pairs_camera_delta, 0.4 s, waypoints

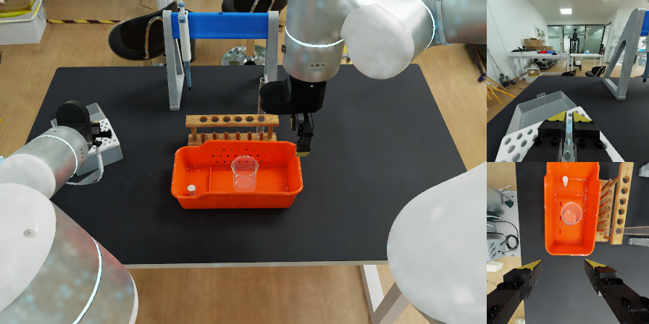R 117 -48 889, 1 64 77, -4 -77 64, 73. L -383 -93 1070, -2 -35 94, 100 -2 2, 8. Camera 854, 0 -64 -77

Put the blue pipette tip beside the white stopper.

R: position x=+69 y=-11 z=-14 rotation rx=+0.1 ry=+0.8 rz=+1.1 grip=+11 | L: grip=-8
